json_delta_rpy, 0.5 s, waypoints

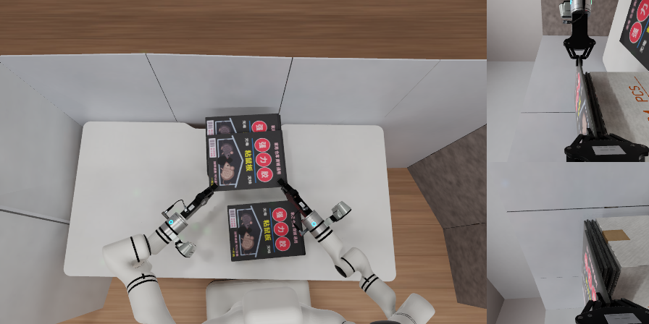R 416 -59 239, 78 62 0, 0 0 -100, 7. L 405 151 239, 69 -72 0, 0 0 -100, 7. Camera 184 62 1372, 26 0 -97, -2 -100 0

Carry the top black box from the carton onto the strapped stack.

{"right": {"position": {"x": -141.7, "y": -21.8, "z": 8.5}, "grip": 0.00}, "left": {"position": {"x": -141.9, "y": -20.8, "z": 8.8}, "rotation": {"roll": 0.0, "pitch": -0.2, "yaw": 0.5}, "grip": 0.00}}
